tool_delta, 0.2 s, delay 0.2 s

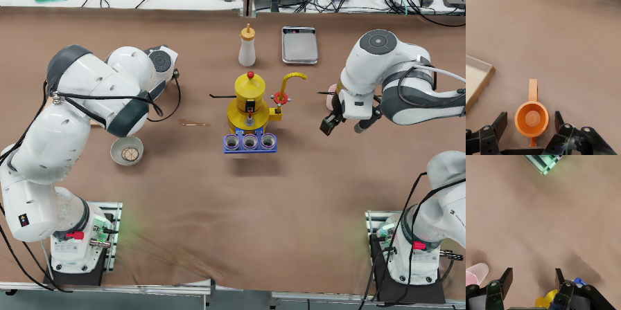R 293 905 537, 0 100 1, -74 1 -67, 62. L -293 1135 879, -21 86 46, 92 1 38, 69. Camera 1158, -1 90 44, 100 1 0

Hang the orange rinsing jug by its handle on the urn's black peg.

R500500500500500500501 L499503505499499499501
